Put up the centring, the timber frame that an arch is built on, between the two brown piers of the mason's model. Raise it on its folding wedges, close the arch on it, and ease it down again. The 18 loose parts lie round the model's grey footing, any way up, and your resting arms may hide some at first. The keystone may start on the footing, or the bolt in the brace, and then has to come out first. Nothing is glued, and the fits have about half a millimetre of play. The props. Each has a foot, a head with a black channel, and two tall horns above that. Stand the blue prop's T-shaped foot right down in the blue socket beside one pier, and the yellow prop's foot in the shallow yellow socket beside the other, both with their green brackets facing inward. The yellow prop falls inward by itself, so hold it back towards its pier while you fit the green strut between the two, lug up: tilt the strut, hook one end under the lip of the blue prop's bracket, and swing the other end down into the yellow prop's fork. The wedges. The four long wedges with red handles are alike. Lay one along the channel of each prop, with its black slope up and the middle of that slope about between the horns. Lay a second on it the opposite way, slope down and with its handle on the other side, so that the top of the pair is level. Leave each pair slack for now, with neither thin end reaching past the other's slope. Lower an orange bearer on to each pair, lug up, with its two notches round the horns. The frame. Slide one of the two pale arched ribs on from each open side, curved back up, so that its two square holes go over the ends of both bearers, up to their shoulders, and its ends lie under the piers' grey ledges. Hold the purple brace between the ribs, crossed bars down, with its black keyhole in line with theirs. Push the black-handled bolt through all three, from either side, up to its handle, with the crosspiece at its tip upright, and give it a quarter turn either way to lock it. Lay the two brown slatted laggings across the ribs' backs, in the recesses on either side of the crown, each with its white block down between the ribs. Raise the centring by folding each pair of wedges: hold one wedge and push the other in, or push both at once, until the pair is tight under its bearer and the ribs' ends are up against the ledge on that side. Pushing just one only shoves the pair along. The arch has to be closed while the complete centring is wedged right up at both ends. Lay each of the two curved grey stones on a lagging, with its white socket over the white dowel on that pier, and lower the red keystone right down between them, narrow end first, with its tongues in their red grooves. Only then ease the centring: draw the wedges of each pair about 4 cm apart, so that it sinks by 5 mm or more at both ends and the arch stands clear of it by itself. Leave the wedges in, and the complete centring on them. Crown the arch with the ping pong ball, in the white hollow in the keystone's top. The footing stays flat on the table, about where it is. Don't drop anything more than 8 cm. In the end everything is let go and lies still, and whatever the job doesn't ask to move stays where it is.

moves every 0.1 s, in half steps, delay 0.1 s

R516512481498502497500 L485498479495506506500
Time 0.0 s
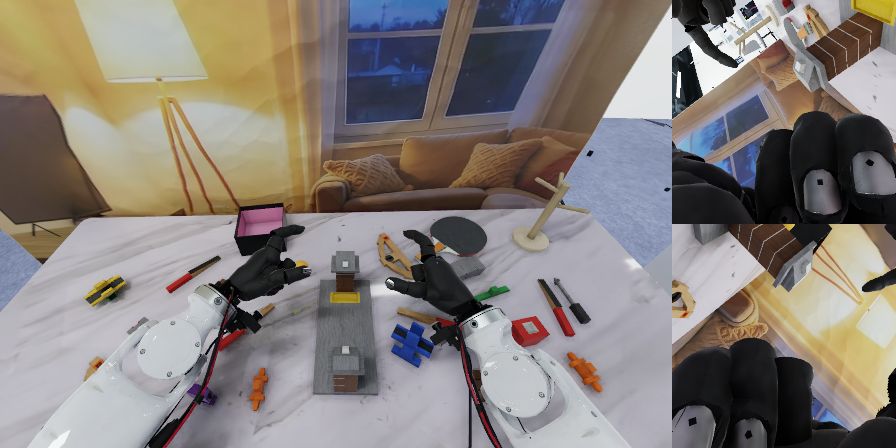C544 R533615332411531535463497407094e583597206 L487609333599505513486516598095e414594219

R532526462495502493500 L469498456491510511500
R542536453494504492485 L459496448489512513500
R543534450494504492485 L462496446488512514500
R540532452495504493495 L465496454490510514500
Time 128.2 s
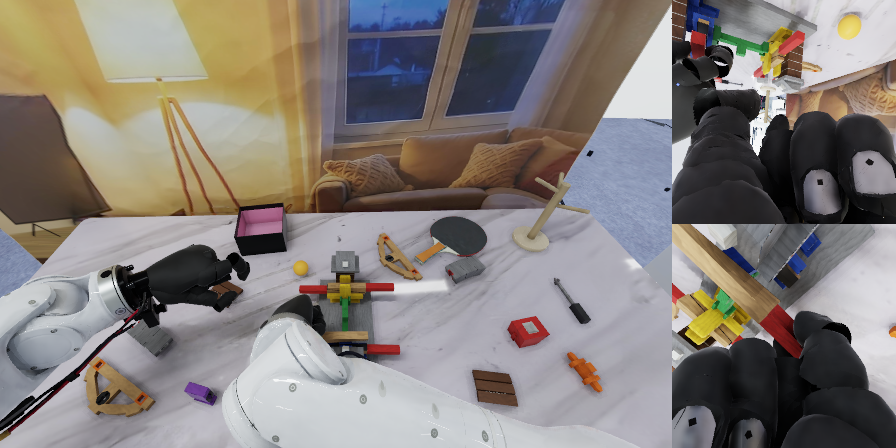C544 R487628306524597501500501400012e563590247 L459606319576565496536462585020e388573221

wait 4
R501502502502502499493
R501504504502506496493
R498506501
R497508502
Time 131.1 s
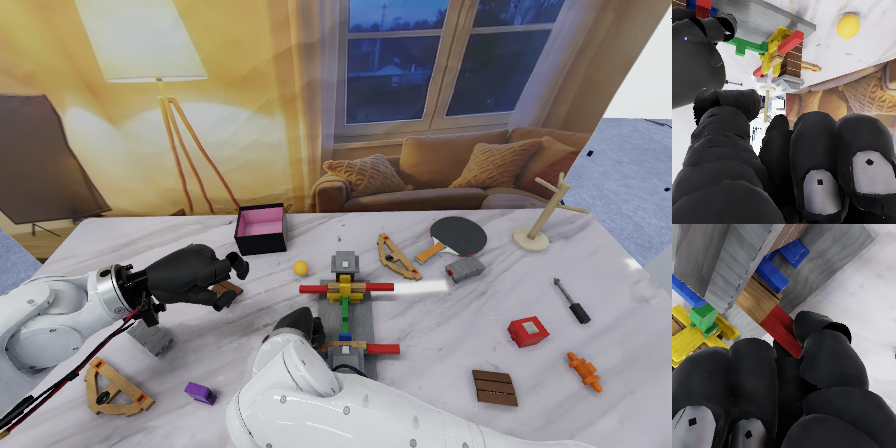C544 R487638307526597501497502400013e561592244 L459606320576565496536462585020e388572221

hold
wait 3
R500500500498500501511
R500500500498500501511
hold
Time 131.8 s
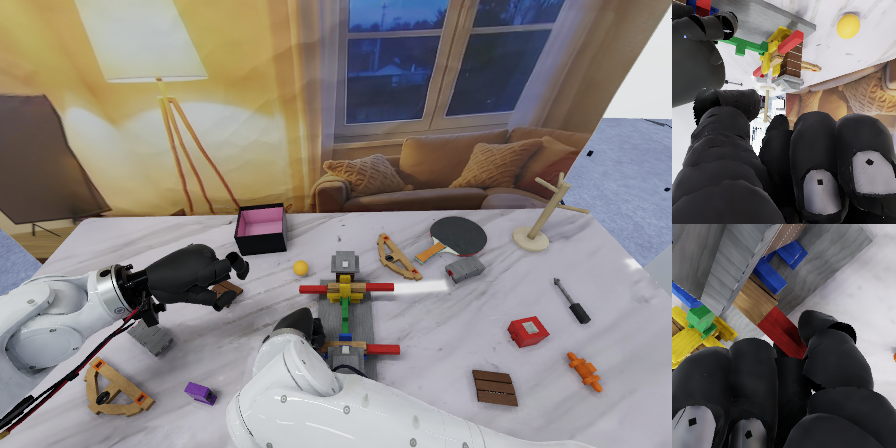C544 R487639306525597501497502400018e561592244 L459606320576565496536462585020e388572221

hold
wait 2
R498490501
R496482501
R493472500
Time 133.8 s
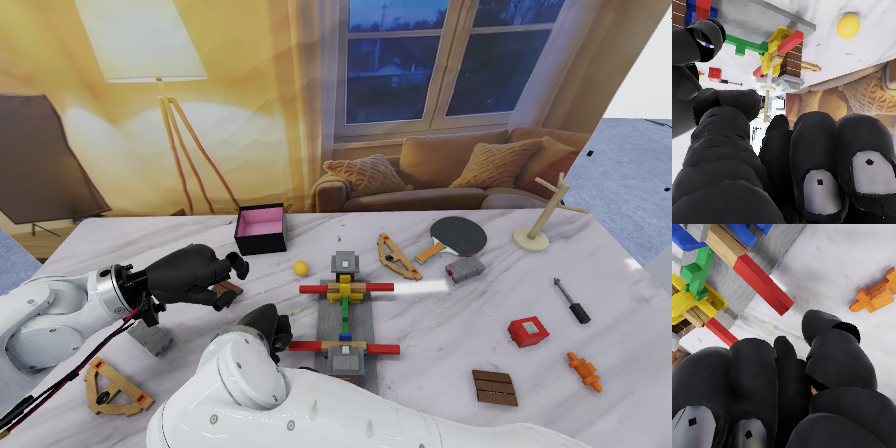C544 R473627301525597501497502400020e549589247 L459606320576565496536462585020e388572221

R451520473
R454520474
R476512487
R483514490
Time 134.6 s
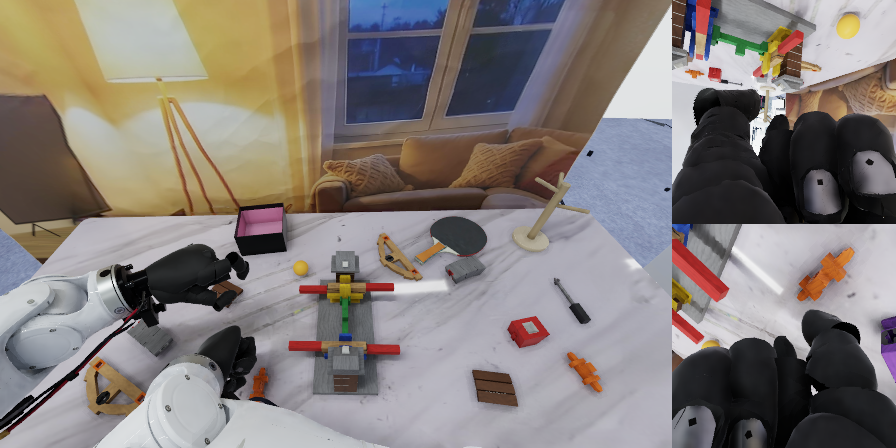C544 R460632295526597501496502400020e536589243 L459606320576565496536462585020e388572221

R495512496
R498516497
R501518494
R499518496
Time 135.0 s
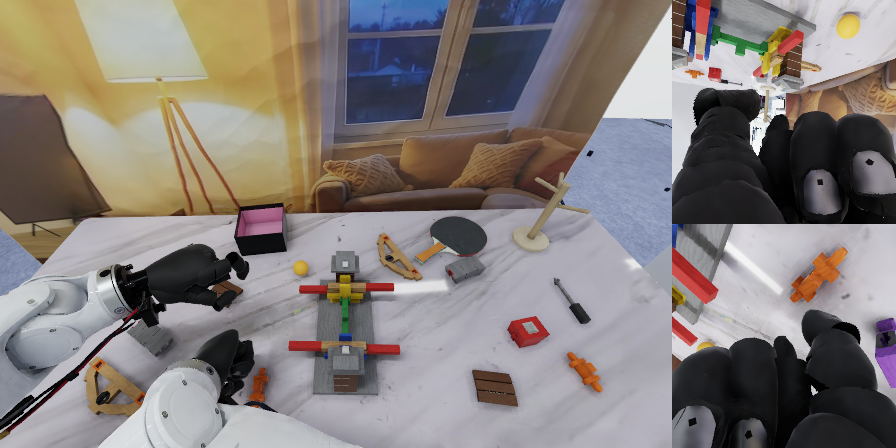C544 R459634294526597501496502400020e535590242 L459606320576565496536462585020e388572221

R500514497
R500508497
R500504497
R500504497
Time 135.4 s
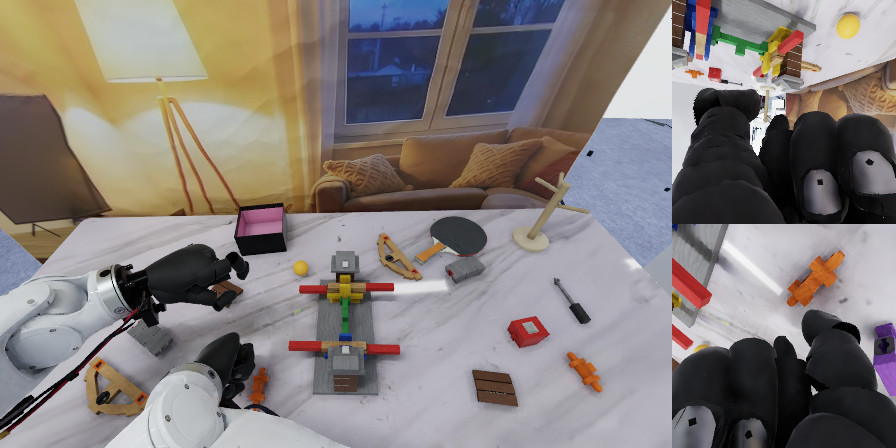C544 R459636294526597501496502400020e535590242 L459606320576565496536462585020e388572221

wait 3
R504522499
R509536499
R512532496
R509526499
R507524500
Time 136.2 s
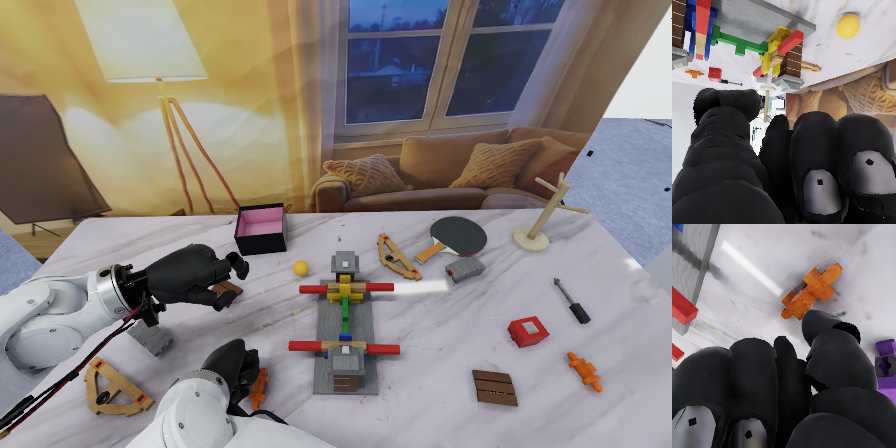C544 R460641294525597501496502400020e536591240 L459606320576565496536462585020e388572221

R509524499
R506518498
R504516499
R506516501
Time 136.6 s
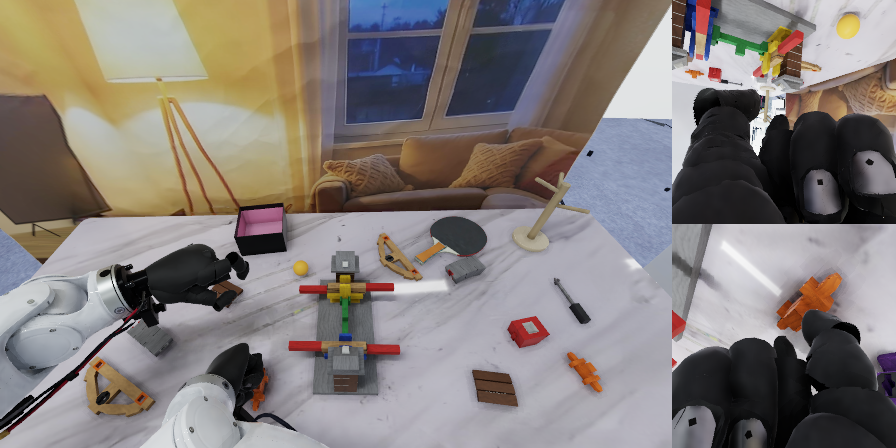C544 R461645294525597501496502400020e537592239 L459606320576565496536462585020e388572221

R504512499
R504510499
R504512499
R504510499
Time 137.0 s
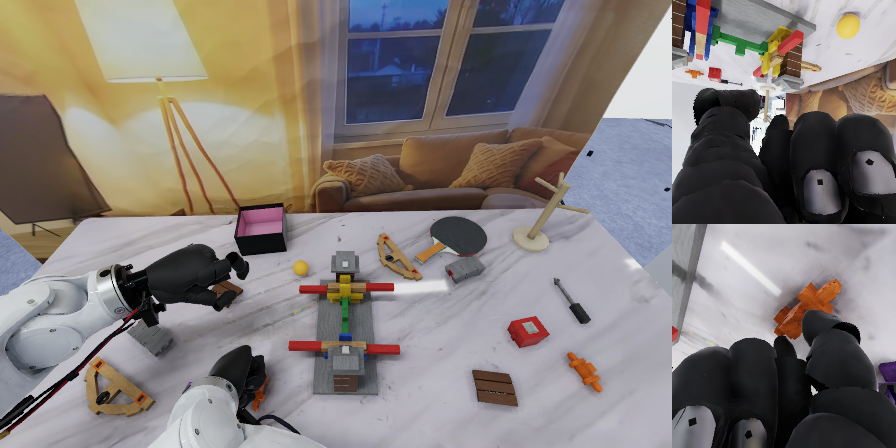C544 R462647294525597501496502400020e537592238 L459606320576565496536462585020e388572221

R504506499499502498496
hold
hold
hold
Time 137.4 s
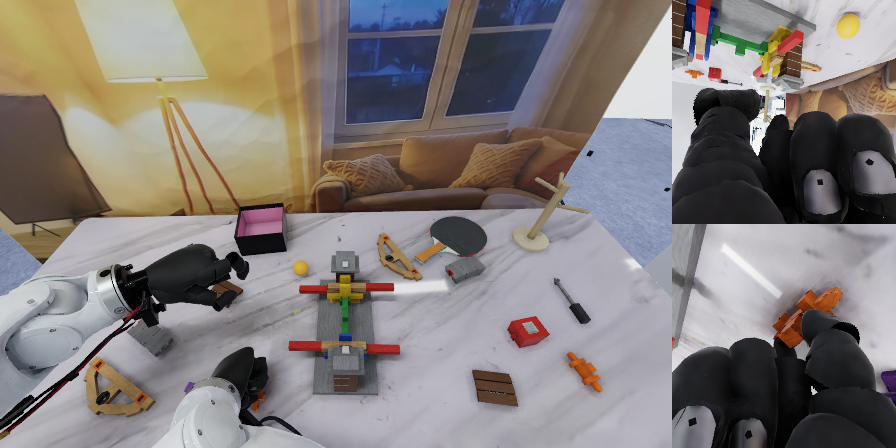C544 R462648293526597500496501400019e537593238 L459606320576565496536462585020e388572221

hold
hold
R498500501500500500493
R498500501500500500493
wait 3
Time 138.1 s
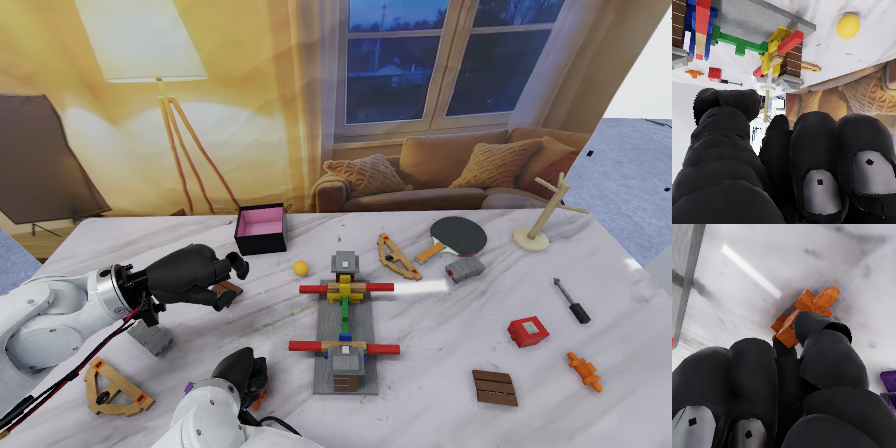C544 R462649293526596500495501400012e537593238 L459606320576565496536462585020e388572221

hold
R500500500500500500490
R500500500500500500490
R500500500500500500494
R500500500500500500495
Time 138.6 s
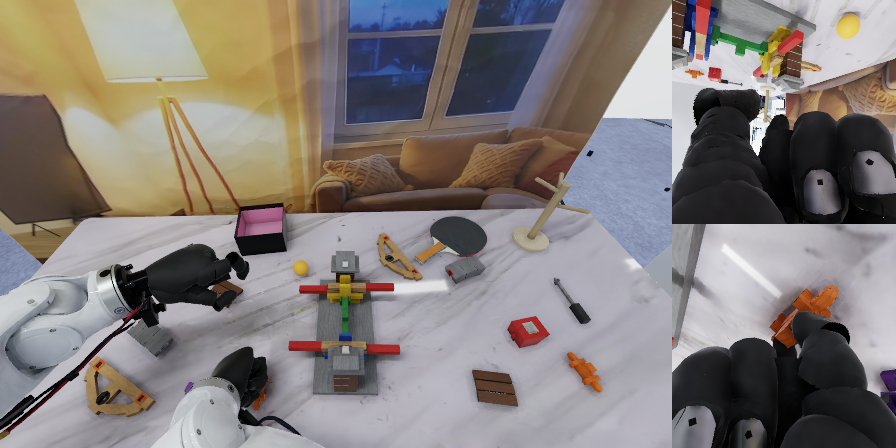C544 R462648294526597500495501400010e537592239 L459606320576565496536462585020e388572221

R500500500500500500495
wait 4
R505472504500496500495
R507446507500492500495
R517430524501478502495
R530430535501468502495
R541434544501466502495
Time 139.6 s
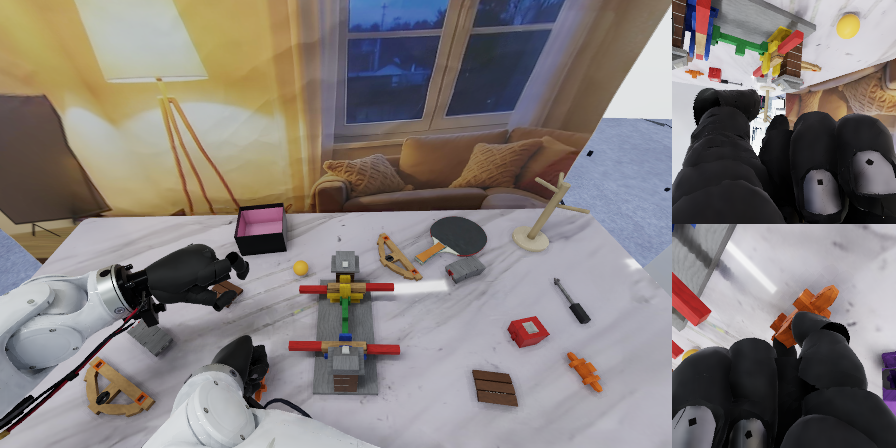C544 R465639296527596501507499400010e543592242 L459606320576565496536462585020e388572221

R537438542501464502495
R540446543503464500495
R540452543503464500495
R541458544503466500495
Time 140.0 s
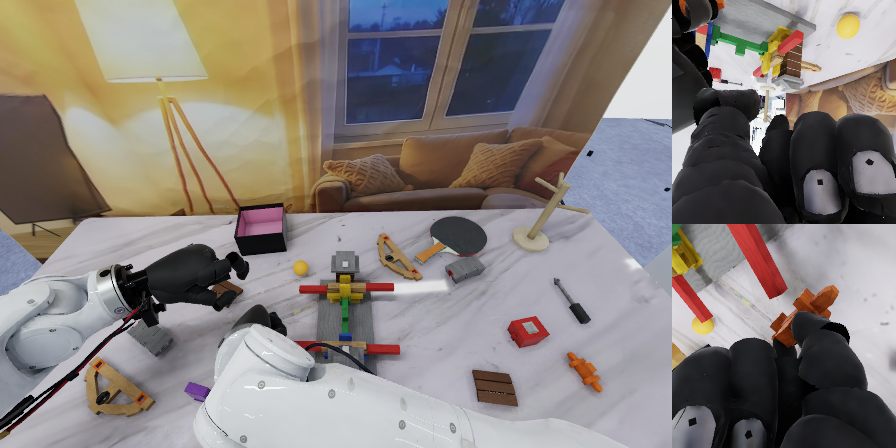C544 R472628303525596508534499406010e558588249 L459606320576565496536462585020e388572221

R541460544502466499495
R543466543502466499495
R541468544503466500495
R543474543500466500495
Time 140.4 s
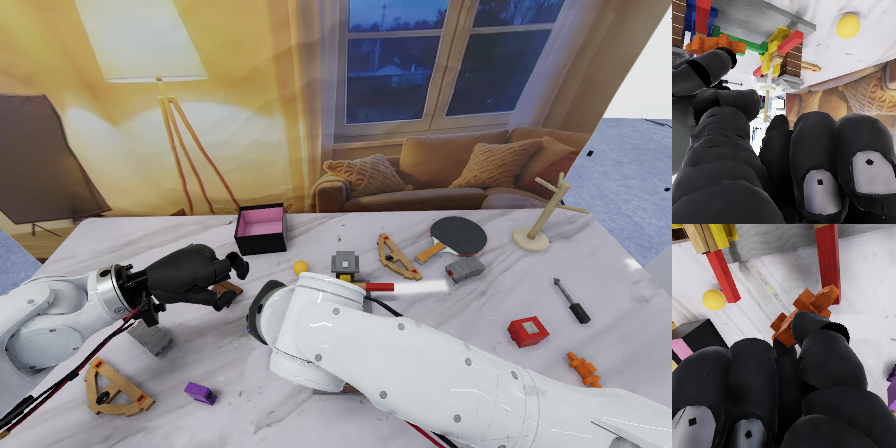C544 R480622311522597514558499419010e571583253 L459606320576565496536462585020e388572221

R544476545502466499495
R548480547502466499495
R546482544500466497495
R547486545500466497495
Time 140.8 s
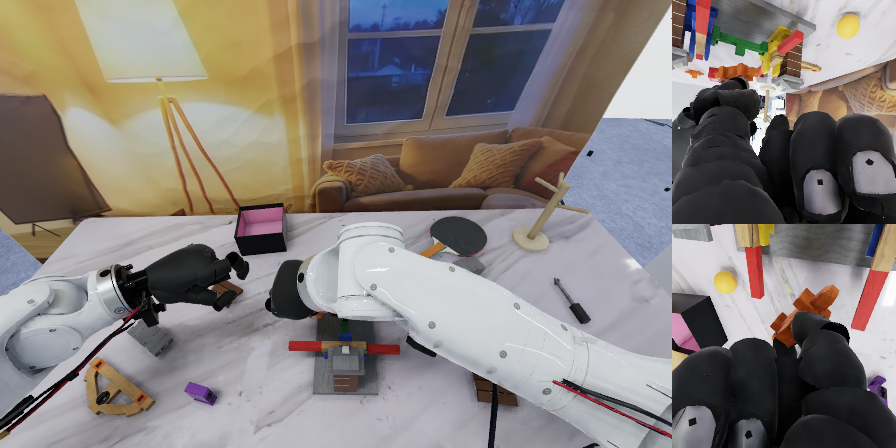C544 R487617318517597519578499438010e580575257 L459606320576565496536462585020e388572221

R544490545500466500495
R548496547500468497495
R547500545500468497495
R545508542499466498495e507438534
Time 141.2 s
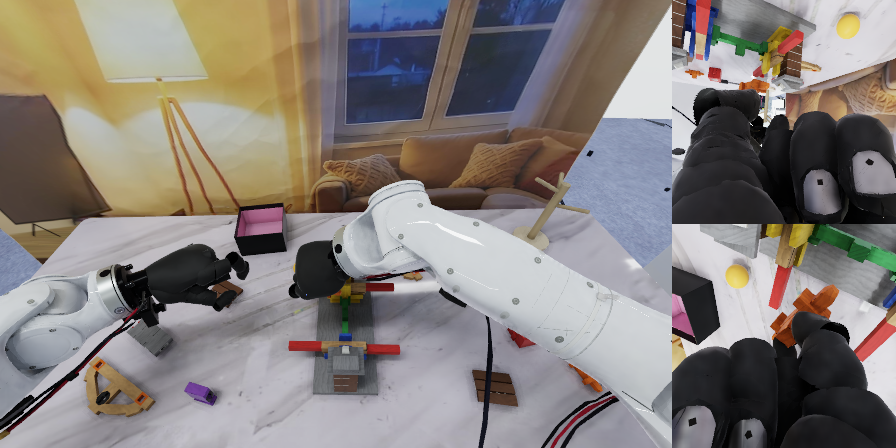C544 R495615326511597524592499461010e583567261 L459606320576565496536462585020e388572221

R543512540499468498495e501430539
R538510532501482494495
R527512525499488496495
R519516516499482498495
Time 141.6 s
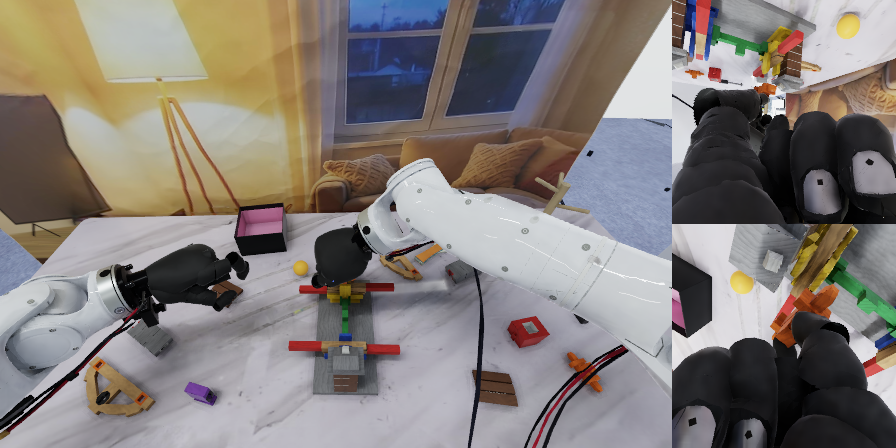C544 R502617333506597525598499480010e583557266 L459606320576565496536462585020e388572221

R523514518500484497495e483452524
R520512518500488497495e483452524
R518508514501492494495
R511512509
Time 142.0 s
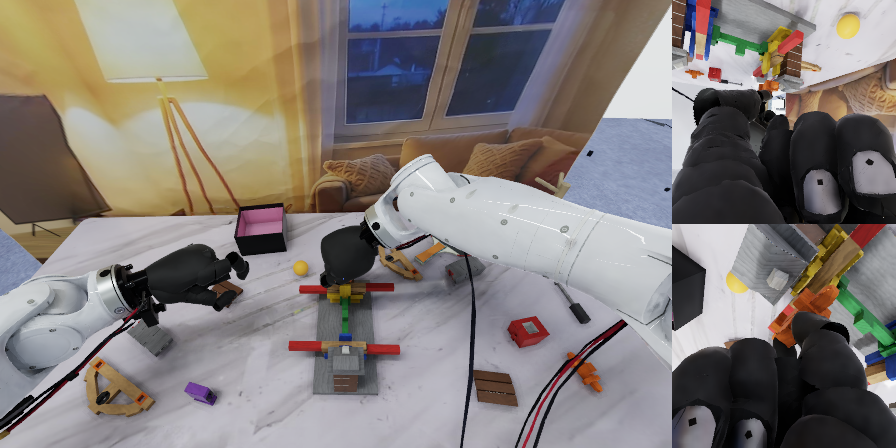C544 R504619336504597525600498491010e580551270 L459606320576565496536462585020e388572221

R505514504500498500495
R506516501499496498495e490486507
R506518501e489484508
R508516504
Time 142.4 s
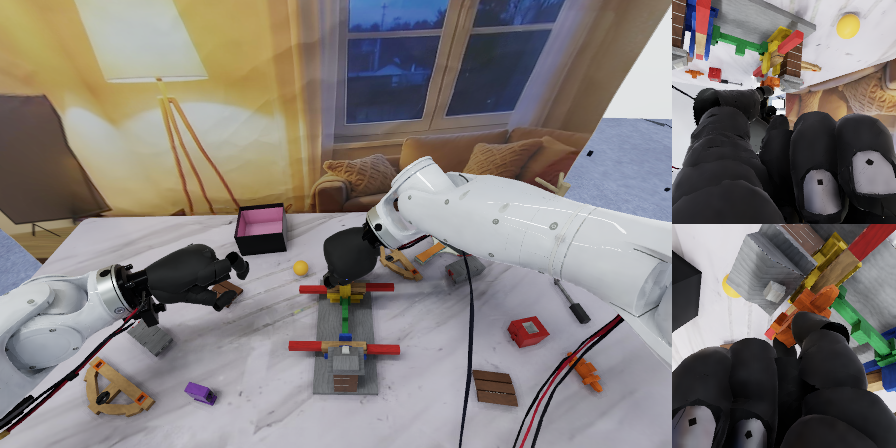C544 R505622337504597525600498493010e578549271 L459606320576565496536462585020e388572221

R504512502
R503506500
R502504499
R502504499
